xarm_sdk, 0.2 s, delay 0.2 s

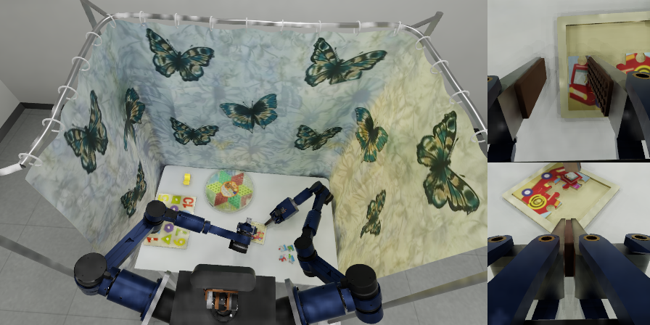R 410 -164 22, -37 67 -64, 87 49 0, 0. L 370 -57 32, 35 -3 -94, -19 -98 -4, 38. Camera -146 -44 1390, 57 2 -82, 6 -100 2
right.set_servo_cartesian([409.6, -164.5, 21.7, 179.7, -50.2, 119.6])
right.set_gripper_position(0)
left.set_servo_cartesian([370.3, -57.3, 31.7, -177.5, -20.4, -11.6])
left.set_gripper_position(428)

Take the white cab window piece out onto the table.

right.set_servo_cartesian([408.0, -165.6, 20.2, 180.5, -49.8, 119.1])
left.set_servo_cartesian([374.8, -57.8, 24.1, -177.5, -20.4, -11.2])
left.set_gripper_position(436)
